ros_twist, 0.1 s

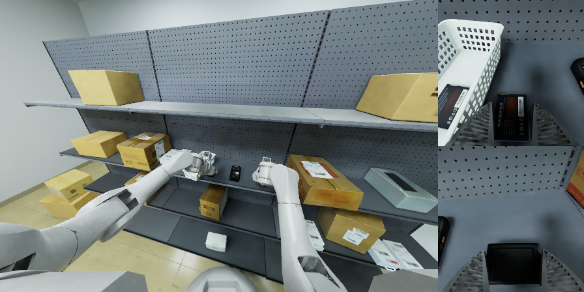R 493 -246 50, 68 -25 -69, -35 -93 -1, 80. L 592 73 26, 68 -20 -71, -28 -96 0, 57. Base. Camera -106 26 592, 89 0 -46, 0 -100 0

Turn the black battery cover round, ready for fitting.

right_twist: {linear: {x: 0.002, y: 0.040, z: 0.017}, angular: {x: 0.12, y: -0.01, z: 0.70}}
right_gripper: {position: 0.068}
left_twist: {linear: {x: 0.000, y: 0.000, z: 0.000}, angular: {x: 0.00, y: 0.00, z: 0.00}}
left_gripper: {position: 0.058}
cmd_vel: {linear: {x: 0.000, y: 0.000}, angular: {z: 0.00}}
